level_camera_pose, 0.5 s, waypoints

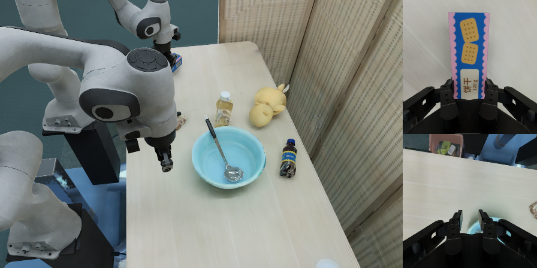R -97 655 433, 0 100 0, -31 0 95, 30. L -173 898 1126, -2 100 0, 85 2 -53, 47. Camera 962, 0 78 62, 100 0 0
R476664358500600500469500595030 L457725531498600500585502447047

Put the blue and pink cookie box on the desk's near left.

R476664358499600501468499595030 L455730529499600500585500448007
